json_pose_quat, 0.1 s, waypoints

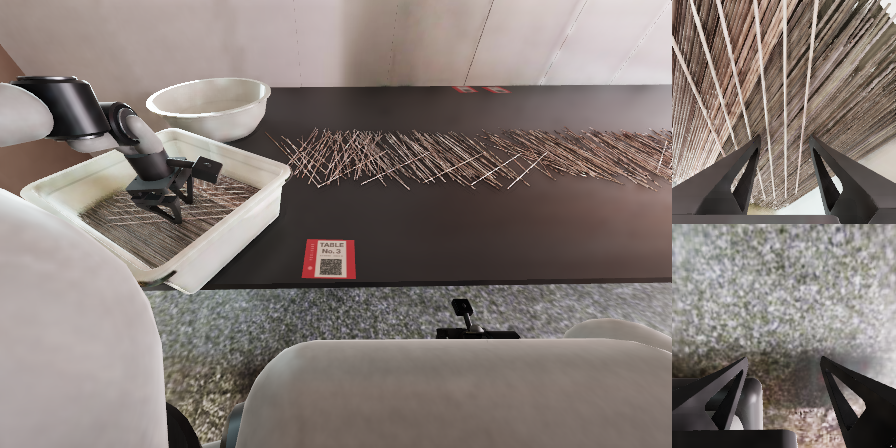R 304 -290 -351, 37 0 -93, 0 -100 0, 89. L 430 379 62, 1 0 -100, -100 -7 -1, 59. Base. Camera 64 61 389, 70 0 -71, -1 -100 0
{"right": {"position": [0.304, -0.290, -0.351], "rotation": [0.001, 0.982, 0.002, 0.186], "gripper": 0.089}, "left": {"position": [0.430, 0.379, 0.062], "rotation": [0.002, -0.730, 0.683, -0.005], "gripper": 0.059}, "base": [0.000, 0.000, 0.000]}

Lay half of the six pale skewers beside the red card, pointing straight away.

{"right": {"position": [0.304, -0.289, -0.351], "rotation": [0.006, 0.982, 0.003, 0.191]}, "left": {"position": [0.430, 0.380, 0.060], "rotation": [0.003, -0.727, 0.686, -0.002], "gripper": 0.031}, "base": [-0.001, 0.000, 0.000]}
